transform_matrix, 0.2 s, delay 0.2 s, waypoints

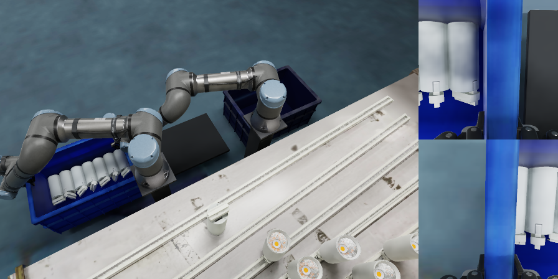R -467 -962 334, 1 2 -100, 2 100 2, 31. L -451 -386 323, 1 1 -100, 2 100 1, 31. Camera 570 -327 1803, -47 25 -85, 48 88 0
right matrix: -1.000 0.021 0.010 -0.467 0.021 1.000 0.016 -0.962 -0.009 0.016 -1.000 0.334; gripper: 0.031
left matrix: -1.000 0.015 0.014 -0.451 0.015 1.000 0.014 -0.386 -0.013 0.014 -1.000 0.323; gripper: 0.031

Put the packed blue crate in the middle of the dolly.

right matrix: -1.000 0.027 0.004 -0.473 0.027 1.000 0.000 -0.845 -0.004 0.001 -1.000 0.424; gripper: 0.000
left matrix: -1.000 0.017 -0.001 -0.456 0.017 1.000 0.004 -0.270 0.001 0.004 -1.000 0.413; gripper: 0.000
